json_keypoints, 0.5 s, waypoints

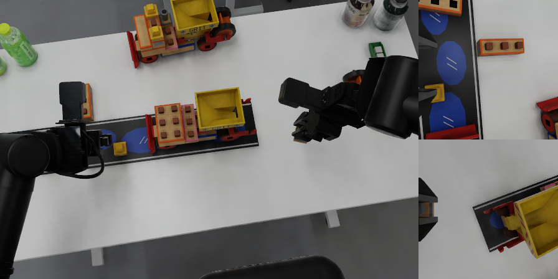R 436 -204 156, 12 31 -94, 93 -37 -1, 18. L 504 266 103, 37 -5 -93, -11 -99 0, 50. Camera 140 51 1113, 30 -5 -95, -16 -99 0
{"right": {"points": [422.3, -241.9, 268.6, 418.8, -197.1, 155.7, 454.1, -211.2, 155.4]}, "left": {"points": [459.8, 271.0, 214.6, 500.5, 230.6, 103.5, 508.4, 300.5, 103.3]}}

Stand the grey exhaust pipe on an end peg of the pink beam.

{"right": {"points": [460.5, -169.8, 308.9, 462.6, -126.8, 196.4, 481.8, -132.4, 196.4]}, "left": {"points": [481.8, 353.7, 193.7, 506.4, 316.5, 77.0, 515.8, 385.4, 77.7]}}
